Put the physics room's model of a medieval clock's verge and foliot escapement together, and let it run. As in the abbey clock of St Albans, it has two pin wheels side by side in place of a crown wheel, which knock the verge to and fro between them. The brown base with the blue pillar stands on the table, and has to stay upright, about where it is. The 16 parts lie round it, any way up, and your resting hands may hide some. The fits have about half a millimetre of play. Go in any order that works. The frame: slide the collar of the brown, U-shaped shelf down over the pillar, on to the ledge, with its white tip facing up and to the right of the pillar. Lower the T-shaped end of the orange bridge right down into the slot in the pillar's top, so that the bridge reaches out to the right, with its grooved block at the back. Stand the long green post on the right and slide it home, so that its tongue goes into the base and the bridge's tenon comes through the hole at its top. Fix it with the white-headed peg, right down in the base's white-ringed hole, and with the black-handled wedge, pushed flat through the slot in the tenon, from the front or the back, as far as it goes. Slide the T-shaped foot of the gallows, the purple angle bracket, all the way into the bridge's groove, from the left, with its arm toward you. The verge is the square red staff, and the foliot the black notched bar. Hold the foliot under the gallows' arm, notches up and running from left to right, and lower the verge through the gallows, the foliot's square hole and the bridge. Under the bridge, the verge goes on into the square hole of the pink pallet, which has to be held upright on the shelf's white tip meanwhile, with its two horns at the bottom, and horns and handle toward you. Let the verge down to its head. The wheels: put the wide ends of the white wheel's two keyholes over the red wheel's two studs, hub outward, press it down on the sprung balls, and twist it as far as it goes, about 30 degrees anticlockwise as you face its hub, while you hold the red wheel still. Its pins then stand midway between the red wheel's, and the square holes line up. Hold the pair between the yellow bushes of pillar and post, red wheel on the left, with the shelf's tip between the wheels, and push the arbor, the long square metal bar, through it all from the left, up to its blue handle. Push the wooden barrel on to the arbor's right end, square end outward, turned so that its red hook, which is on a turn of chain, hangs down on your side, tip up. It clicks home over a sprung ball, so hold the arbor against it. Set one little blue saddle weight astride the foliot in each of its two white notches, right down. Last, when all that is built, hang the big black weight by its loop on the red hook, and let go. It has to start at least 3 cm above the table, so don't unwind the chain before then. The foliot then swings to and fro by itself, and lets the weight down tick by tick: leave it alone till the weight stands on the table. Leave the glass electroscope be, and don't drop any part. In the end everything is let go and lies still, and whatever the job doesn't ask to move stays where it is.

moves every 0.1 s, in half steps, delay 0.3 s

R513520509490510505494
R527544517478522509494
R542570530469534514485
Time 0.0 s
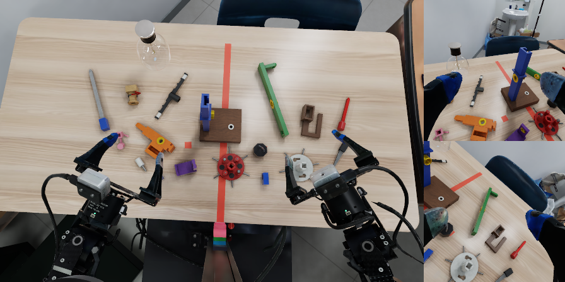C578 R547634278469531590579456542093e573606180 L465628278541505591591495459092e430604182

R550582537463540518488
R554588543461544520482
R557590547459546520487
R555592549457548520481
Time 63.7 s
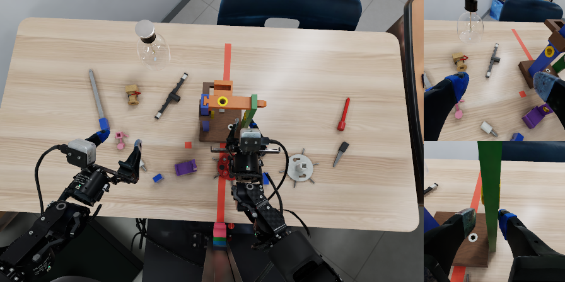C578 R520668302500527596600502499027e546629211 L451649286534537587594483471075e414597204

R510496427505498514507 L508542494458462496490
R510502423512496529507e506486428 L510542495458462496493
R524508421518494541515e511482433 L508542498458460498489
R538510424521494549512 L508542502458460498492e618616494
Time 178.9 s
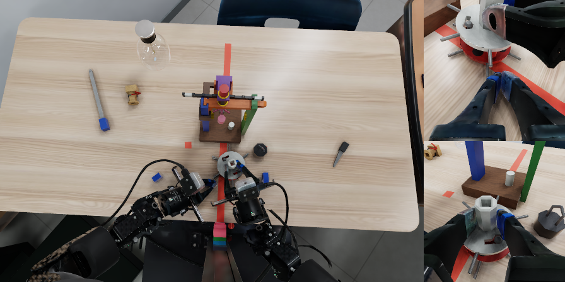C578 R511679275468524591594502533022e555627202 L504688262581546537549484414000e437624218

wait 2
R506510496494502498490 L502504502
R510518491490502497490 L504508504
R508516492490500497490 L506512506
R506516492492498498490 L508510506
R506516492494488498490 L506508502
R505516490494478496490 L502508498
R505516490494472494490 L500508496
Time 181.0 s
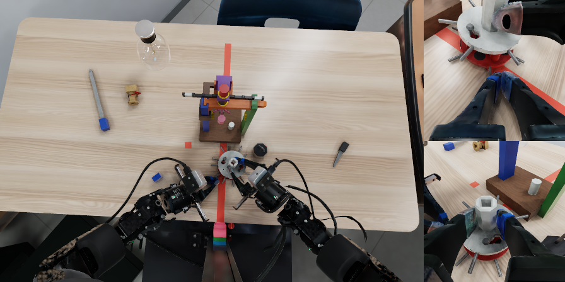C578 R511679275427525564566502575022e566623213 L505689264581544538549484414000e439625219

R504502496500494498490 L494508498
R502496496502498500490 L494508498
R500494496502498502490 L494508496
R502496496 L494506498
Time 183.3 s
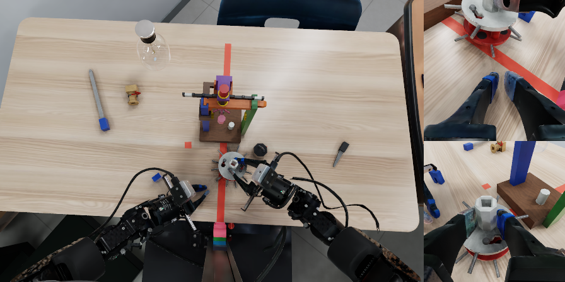C578 R511673274419525554556503583022e571620215 L494684257575549544558482420005e428616212

R502492508487518519490 L374460499475446515512
R503494510487516517490 L375468519477446517508
R501492512483522525490 L387478552481450517510
R501492514480528533490 L400486575483454515507
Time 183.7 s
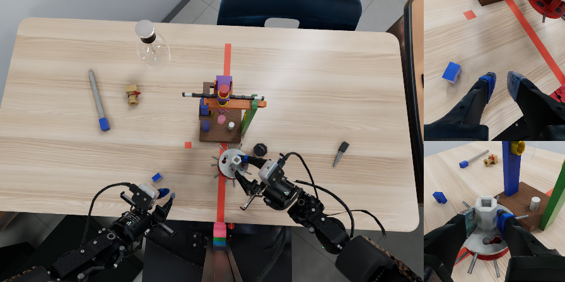C578 R512668275423521560564517575022e573619212 L468677256547565560587480454018e417603206

R501492514474534541490 L411492603487458513509e507518512
R503494516470536548490 L422494622493460510506e519546517
R503496514472534543490 L425496630495458510508
R501496510474530539490 L433498632494458508505
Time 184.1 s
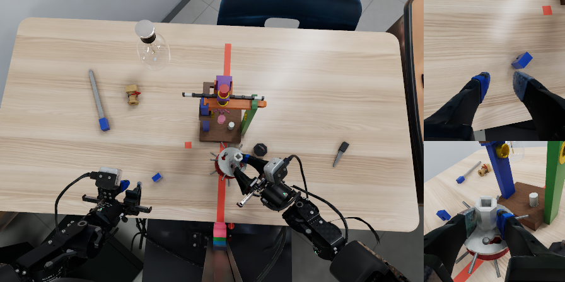C578 R512666277430514570569541560022e570620209 L446677266517581557598488488030e414598209

R502496508478524533490 L441494629498464508506
R498492508483520529490 L448494621498468508500
R501492510485520527490 L463492596500474504505
R501494510483522529490 L474490579502480502500
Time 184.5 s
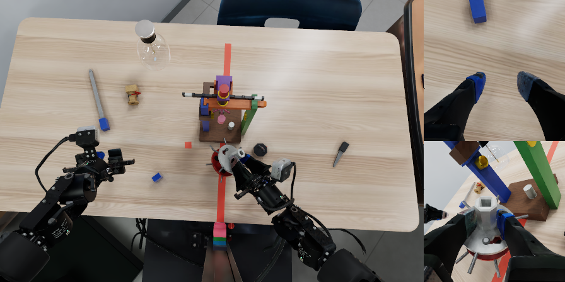C578 R512666279442511581563568536022e566623205 L430680287493587550599498517039e419607216

R501492512478528537490 L491492549502490500500
R501492512474532545490 L503492526
R501492512473534549490 L507494512
R501492512471534550490e446508459 L504496508
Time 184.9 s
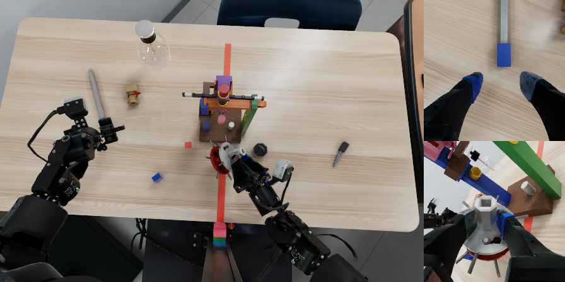C578 R513665280451511586554582520022e563624203 L423680299484588545595502530044e424612226

R501492512473534549490e438508455 L504496506
R507490512475536549490 L506494508
R504496508480528539490 L504496506
R502494506486522533490e420496464 L504498504
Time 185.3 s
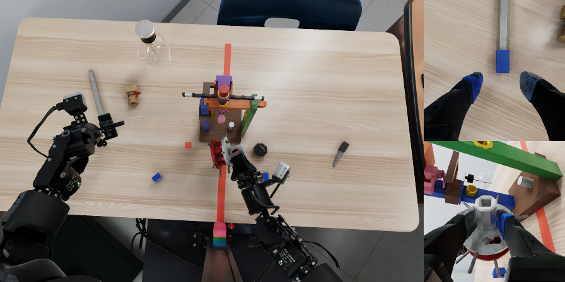C578 R513664283469516594521597490022e554625197 L423680300484588545595502531044e425612228

R506498504491514520490e445496477 L502498502
R508498502496508508490 L502498502
R504500502
hold
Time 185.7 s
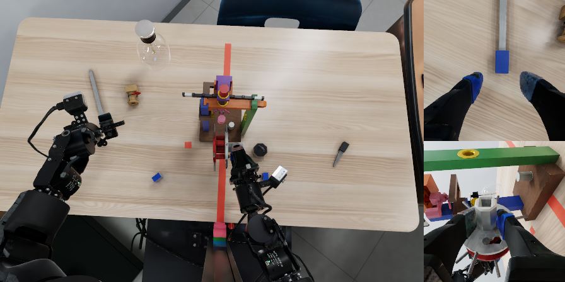C578 R513663284477520595499598479022e544625191 L423680300484588545595501531044e425612228

hold
L498516506
L499530510502500500500
L500530508
L502526506
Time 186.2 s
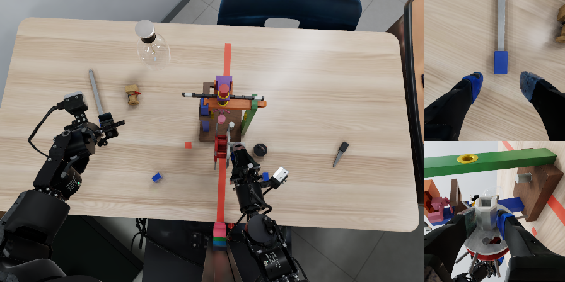C578 R514663284479521595497598478022e541625190 L423680301484587546595501531044e425613228

L498520508
L498520506502500498500
L500516506
L500516502
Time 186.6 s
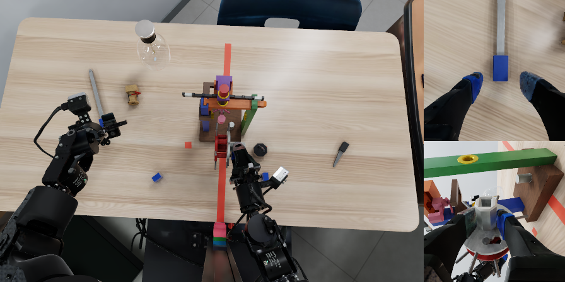C578 R514663284479521595497598478022e541625190 L423685303484587547595501531044e428615230

L500514504
L498516504
L498512504
L500506502498500500460
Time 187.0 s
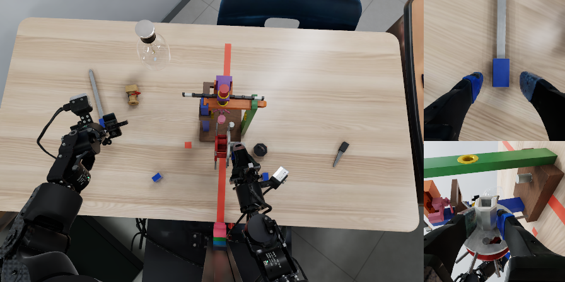C578 R514663284479521595497598478022e541625190 L423688303485587548595499531044e430616232

L502502502500500500460
L500502500500500502470
L500502498500500502481
L500502498500500500481
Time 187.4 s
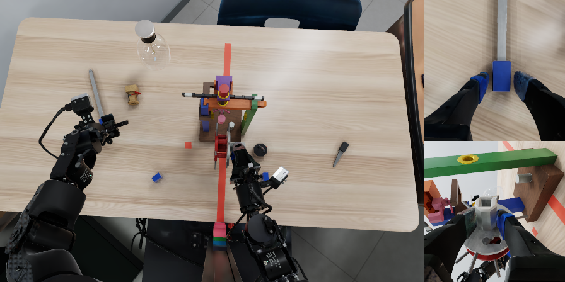C578 R514663284479521595497598478022e541625190 L423689304485587548595499531025e431616233

L498502498498500500481
hold
hold
hold
hold
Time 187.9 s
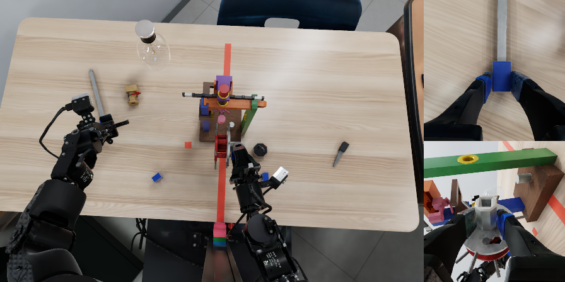C578 R514663284479521595497598478022e541625190 L423689304485586548595500531020e431616233

R498502508 L500476494
R499504516498502498490 L499452490
R499504524 L501436488509512510490
R500500530 L497432486517520519490
R501498520e479504511 L507448476521534527490
R501498510e478500503 L509464472526544535490
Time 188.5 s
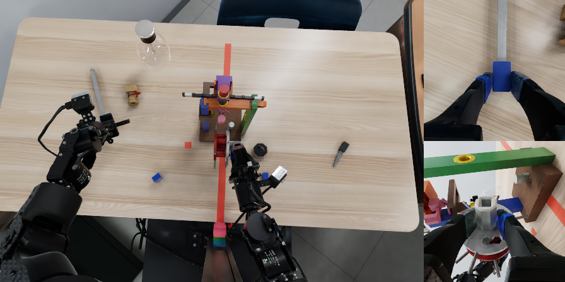C578 R513664285479522595497597477022e540626191 L425684303485587548596500530020e428615231

L512478465526548539490
L516486461526550539490
L516486467526550539490
L515486471526548539490
